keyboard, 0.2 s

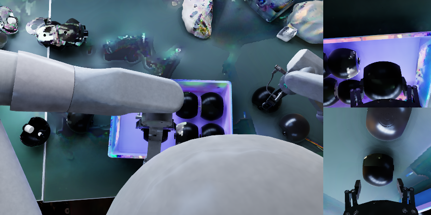R 338 814 267, 9 99 11, -64 14 -75, 70. L -16 783 163, -3 100 2, -100 -3 4, 68. Camera 899, 0 96 27, 100 0 0

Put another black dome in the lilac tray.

R> s1 L> a1 x41
